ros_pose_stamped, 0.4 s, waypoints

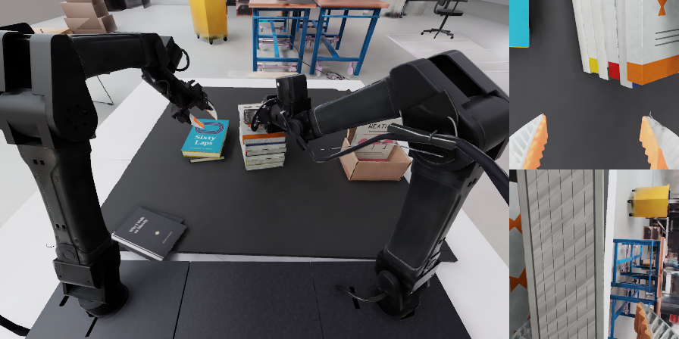R 475 -43 204, 88 34 -35, 35 4 93, 40. L 428 129 197, 21 -54 -81, 0 -83 56, 48. Camera -132 -9 539, 72 0 -70, 0 -100 0
right_pose: {position: {x: 0.4751, y: -0.0430, z: 0.2041}, orientation: {x: 0.495, y: 0.655, z: 0.486, w: 0.301}}
right_gripper: {position: 0.0397}
left_pose: {position: {x: 0.4276, y: 0.1294, z: 0.1974}, orientation: {x: 0.951, y: 0.033, z: 0.102, w: 0.288}}
left_gripper: {position: 0.0479}

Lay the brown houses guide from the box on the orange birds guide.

right_pose: {position: {x: 0.4401, y: -0.0531, z: 0.1641}, orientation: {x: 0.555, y: 0.720, z: 0.363, w: 0.205}}
right_gripper: {position: 0.0481}
left_pose: {position: {x: 0.4276, y: 0.1294, z: 0.1974}, orientation: {x: 0.950, y: 0.029, z: 0.106, w: 0.291}}
left_gripper: {position: 0.0470}
